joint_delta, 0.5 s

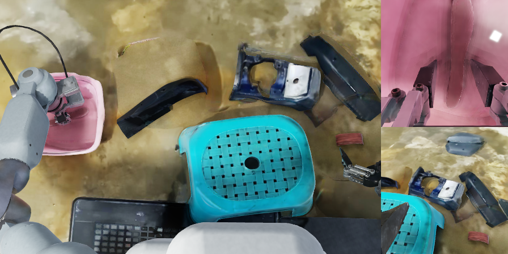R joints -126 63 70 136 33 -26 -23, 306 -331 389, 79 21 -58, 28 -96 3, 101. L joints 33 -51 14 -48 22 20 59, 441 441 20, 0 0 -100, -91 -42 0, 38. Camera 107 52 1444, 21 0 -98, 2 -100 0

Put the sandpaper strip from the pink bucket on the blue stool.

L499499500501501500499462
